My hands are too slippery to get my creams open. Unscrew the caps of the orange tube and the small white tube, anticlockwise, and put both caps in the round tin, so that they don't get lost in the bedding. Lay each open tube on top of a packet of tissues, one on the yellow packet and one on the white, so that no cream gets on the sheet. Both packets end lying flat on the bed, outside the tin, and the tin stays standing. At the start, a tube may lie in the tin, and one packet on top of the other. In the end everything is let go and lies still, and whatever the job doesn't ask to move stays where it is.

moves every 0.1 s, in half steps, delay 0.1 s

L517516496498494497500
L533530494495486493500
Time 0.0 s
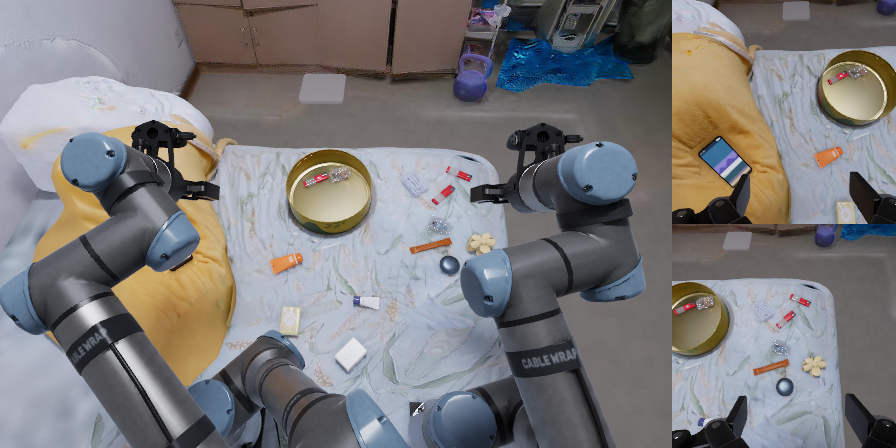C557 R578656366503586551600498497087 L424660372504588547600498495088

L575568484491470487495
L610598479485456482495
L641626472481444477491
L665644467479436473491
L677654464477430474492
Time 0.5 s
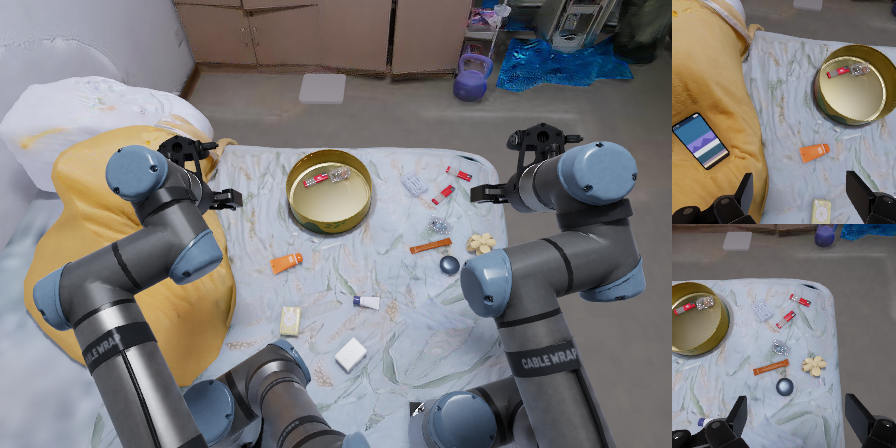C557 R578656366503586551600498497087 L436671370503590542599491512083

L683660462477426474493
L685662461477424477492
L687664459477422477492
L688664458476422480492
L688664458477422482492
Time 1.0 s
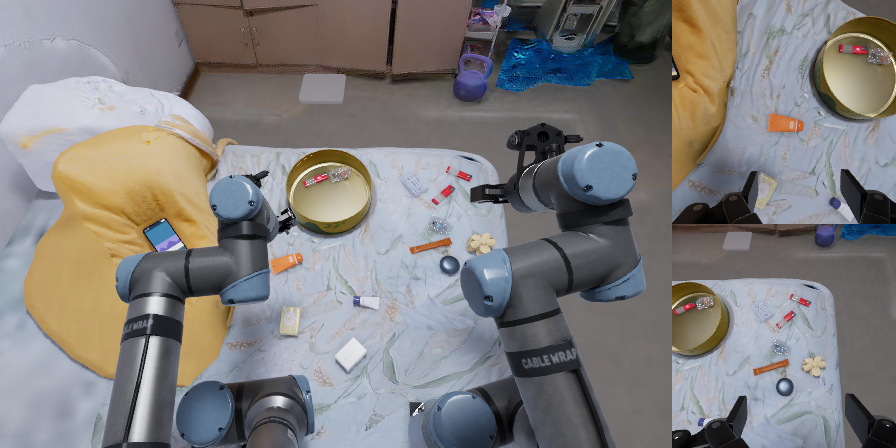C557 R578656366503586551600498497087 L463695365502595532585482550073

L687666457479422483492
L685668458478422486492
L684670459479420488492
L681674459478420489492
L673676461479420491492
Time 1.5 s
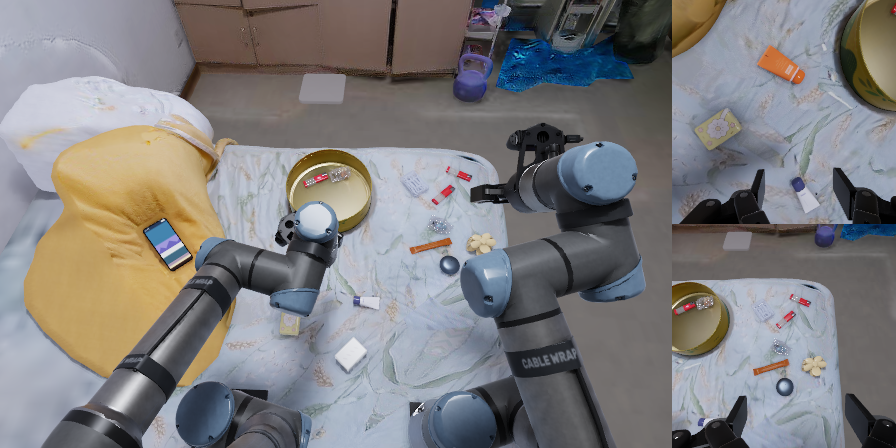C557 R578656366503586551600498497087 L491719359500598520556484581063

L666678464480422492493
L637654472484434494495
L609630477488446496495
L573590486490464497500
L545556491494478499500
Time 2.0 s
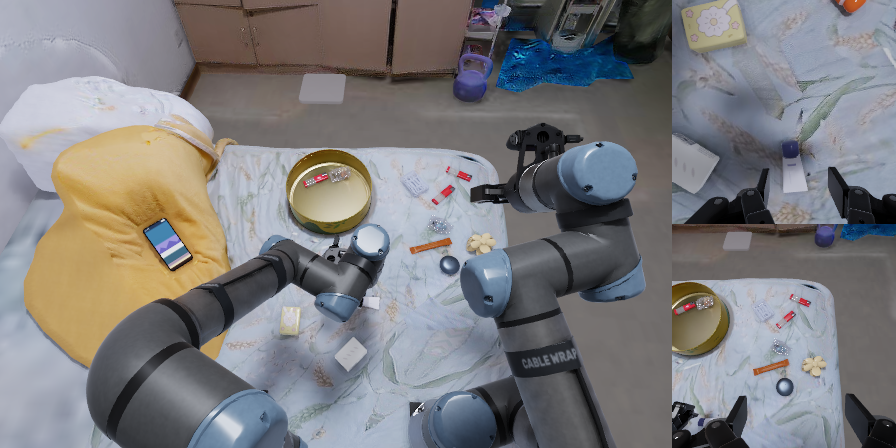C557 R578656366503586551600498497087 L513744354498600510522491597055

L524530496497488500500
L513514498499494498500
L507506500
L504502502
hold
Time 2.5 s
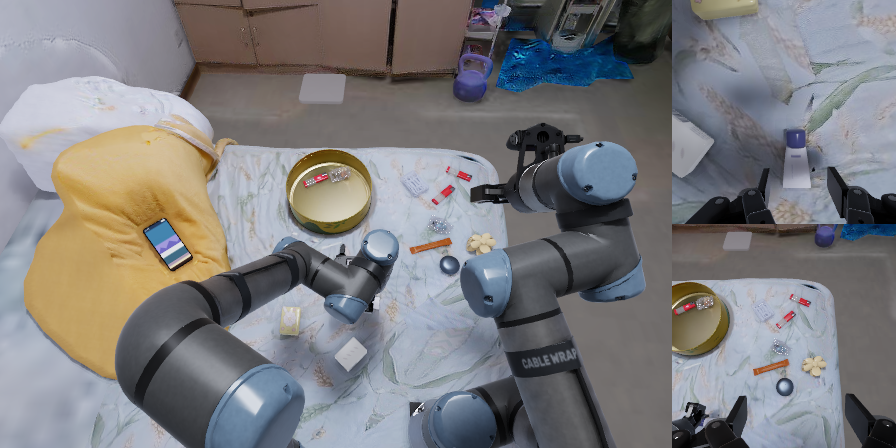C557 R578656366503586551600498497087 L517749353498600508514493599055

hold
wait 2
R487514506492504506500 L498508501
R473526514485506513500 L500518503
R441558534463516528490 L500540503
R412584552445524543490 L500560503501500502500
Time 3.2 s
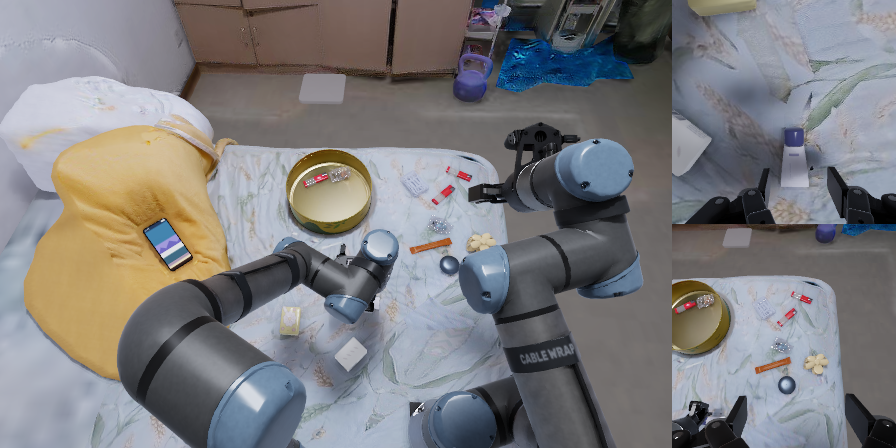C557 R577657367502588548600500496087 L518750354498600508514492599055

R385610569426532552482 L500566503
R368628580414540558482 L500566503
R358636587403544556479 L498552501
R352642589397546552484 L497538500
R350644588390546545481 L499524498501500502460
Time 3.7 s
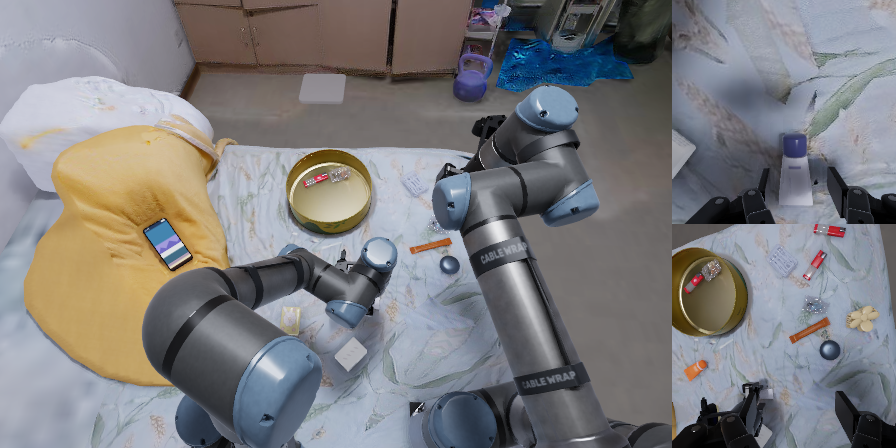C557 R560673377482597514595521475071 L518759355498600508514492599055

R348646587388546539484 L498514497501500502460
R350646576387542530481 L498508497501500502460
R352646565386540526485 L498504497
R377624545403530519486 L498492497500502500462
R399604530420524512490 L500482497500504500474
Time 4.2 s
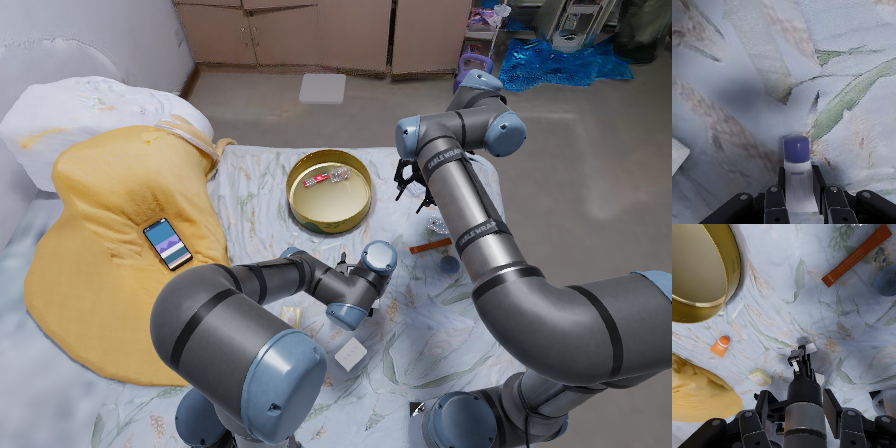C557 R538695389461585465582514444052 L518761355497600509514491599026

R434570517446516506494 L501454504506526498475
R458542510468510503500 L502428510513550494475
R477522506482504503500 L505406528524588493490
R488510504491502501500 L505394543535618490490
R494504502 L506388561545642495490
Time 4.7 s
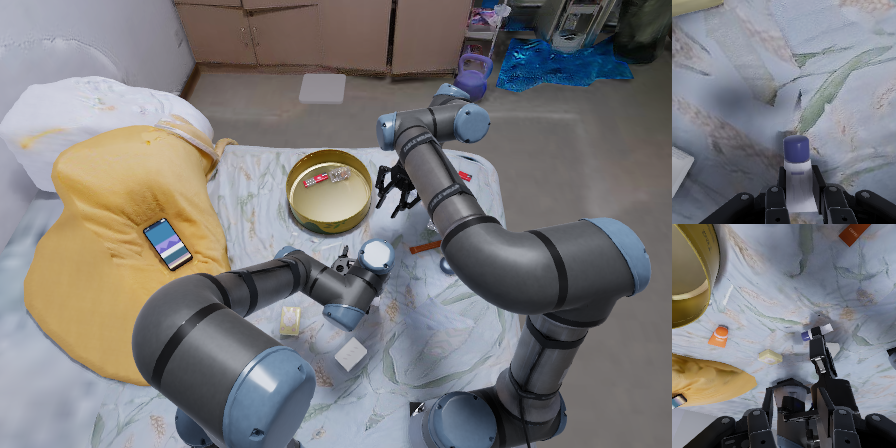C557 R528706392454571447576501435044 L518754356501599514533487594026

L507388573556654500490
L506390581566660507490
L506390589572662513490
L505390594581660521490
L506388599590660527490
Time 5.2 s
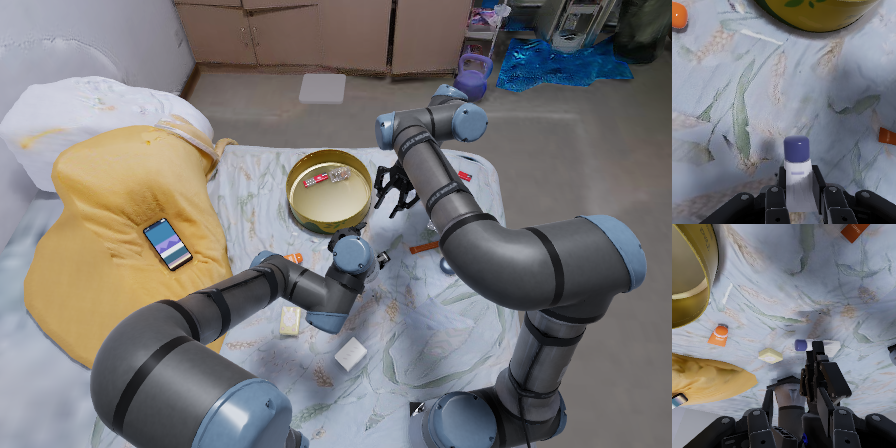C557 R527706392454570446576500435044 L520738366520593532586468540026

L506388599597658534490
L506386599604654540490
L505400587595632538490
L503412574586610535490
L502436552564578526490
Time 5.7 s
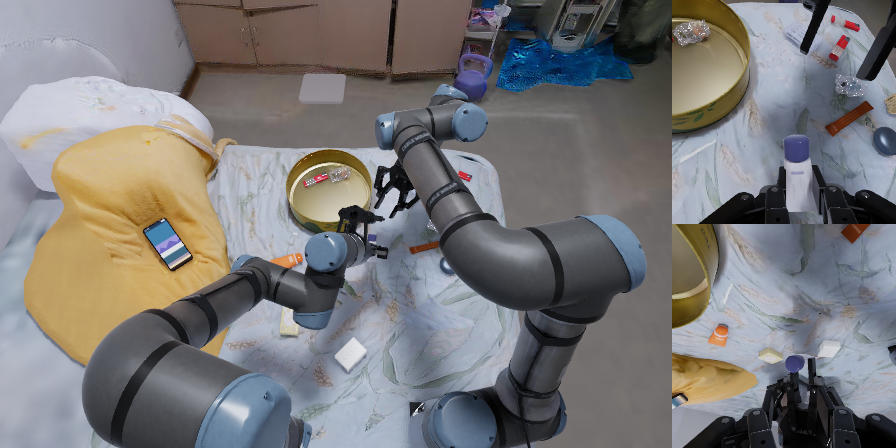C557 R527706392454570446576500435044 L521724379538579548590481461026

L500460532541548517490
L500478517524526510490
L499490508511512505490
L500494503506506501490
hold
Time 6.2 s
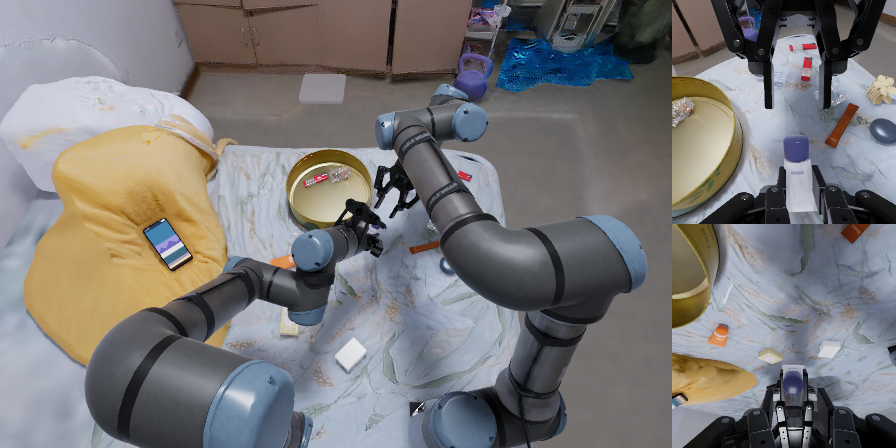C557 R527706392454570446576500435044 L521718384545571554577500436026

hold
hold
hold
hold
hold
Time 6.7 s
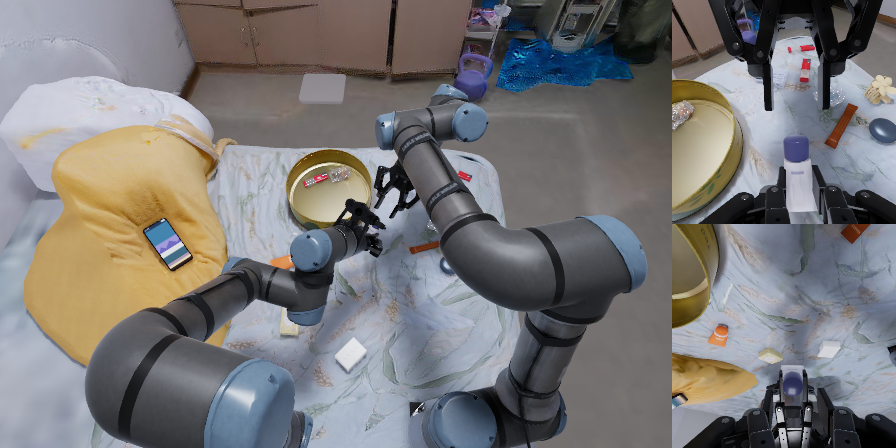C557 R527706392454570446576500435044 L521718384545571554576501435026

R497506495
R491512491500500497500
R485522482502498496500
R477532474501496494500
R475534471501496494500
R475534471
R479528478500498497493
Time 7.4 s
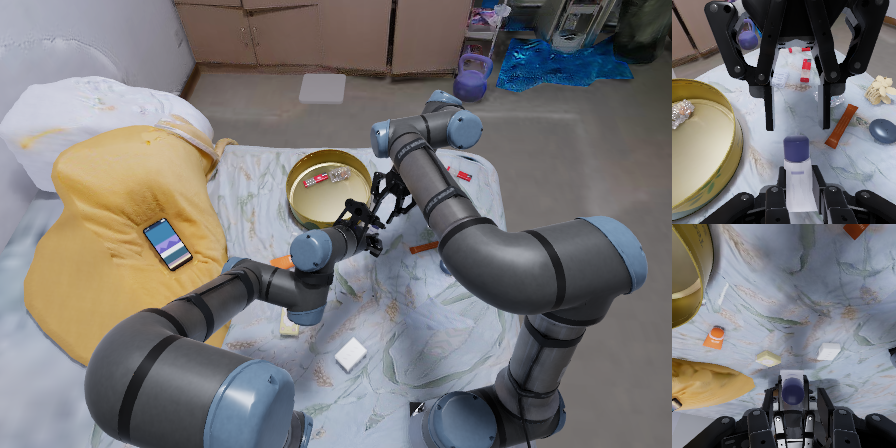C557 R525709389456571446577499436044 L521718384545571554577500436026

R486522483502498499493
R490514490502500499460
R494508495500500500460
R496504498500500500460
R497500500500500500463
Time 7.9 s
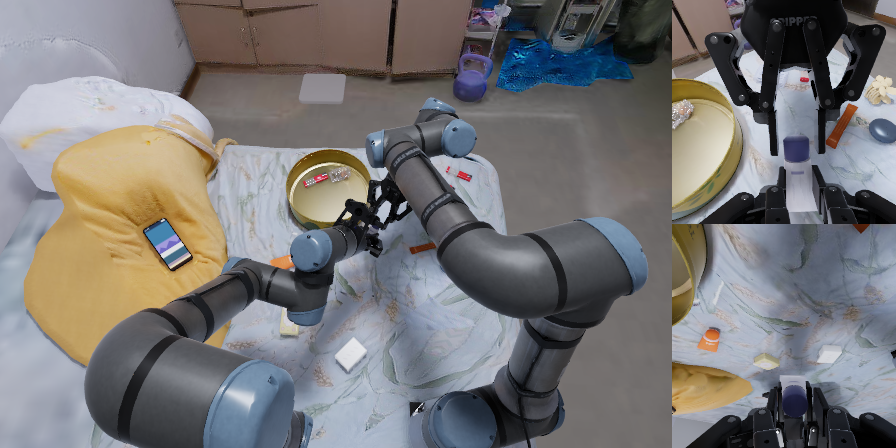C557 R523712387457572446577498436032 L521718384545571554577500436026

R497500500507488510473
R500500500514476517477
R500498500532448539477
R500498500546422558477
R500498500560400575490
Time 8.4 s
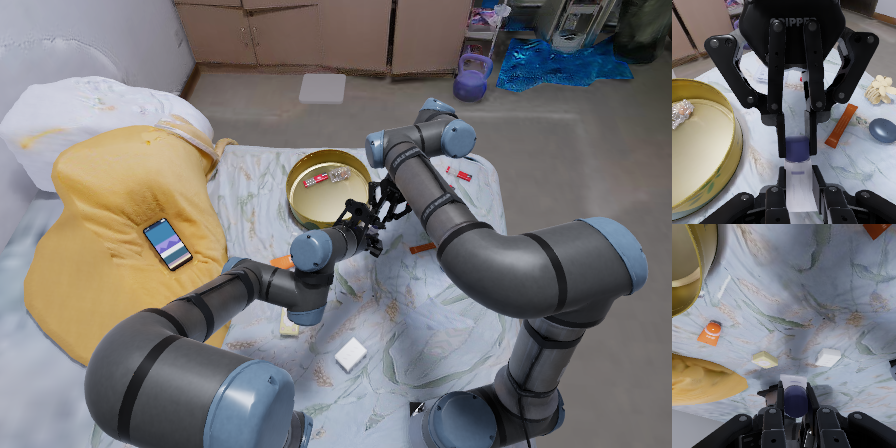C557 R522713387457572446583508445023 L521718384545571554577500436026

R501498502568384587490
R501498502573376593490
R501498502575374596490
R501498502575372596490
R501498502578370597490
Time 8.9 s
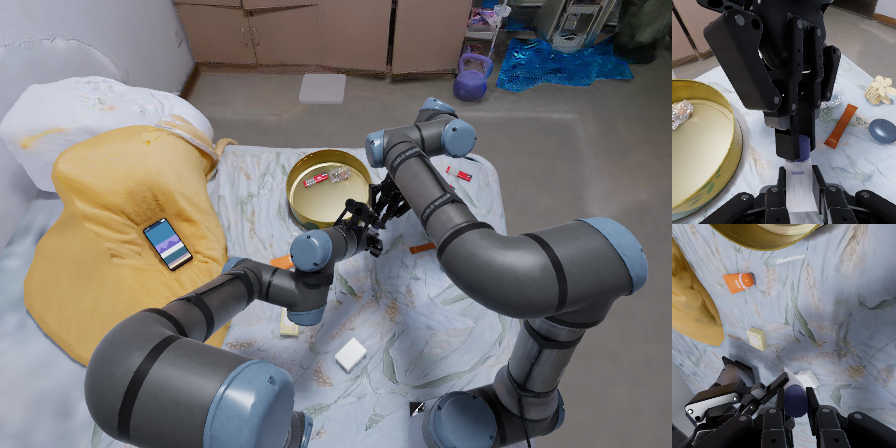C557 R523712387457572446583555506023 L521718384545571554576500436026

R506494505572380592490
R509490509566388583490
R514478517549416563490
R520468525534442542490
R521468527520466525490
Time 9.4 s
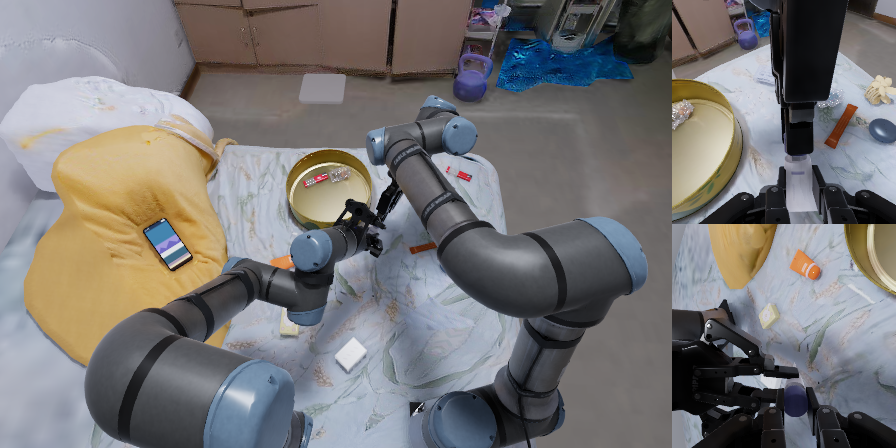C557 R523711388457572445533569565023 L521718384545571554576500436026

R520470525512482514490
R515478518505492507490
R511486512
R507492507
R503498505
